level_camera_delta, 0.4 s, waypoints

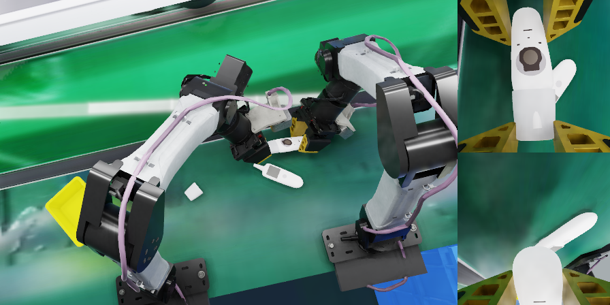R 88 818 257, -47 77 -44, 35 -30 -89, 31. L 3 784 236, 49 86 -14, 31 -33 -89, 25. Camera 877, -8 96 28, 100 9 0

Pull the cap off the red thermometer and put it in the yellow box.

R525503501500497489469 L471474485499499502475
